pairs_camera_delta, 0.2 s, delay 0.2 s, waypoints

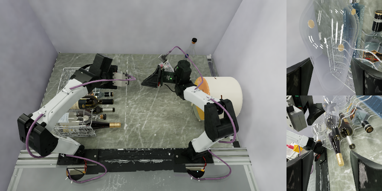R 6 -69 847, -99 -12 5, 8 -23 97, 60. L -198 -104 860, 13 -19 97, -6 98 20, 61. Camera 931, 4 -52 -85

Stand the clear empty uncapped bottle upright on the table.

R: position x=+2 y=-4 z=-12 rotation rx=+2.1 ry=-0.2 rz=+0.7 grip=+1 | L: position x=+1 y=-2 z=-1 rotation rx=+0.1 ry=+0.2 rz=+0.0 grip=-42
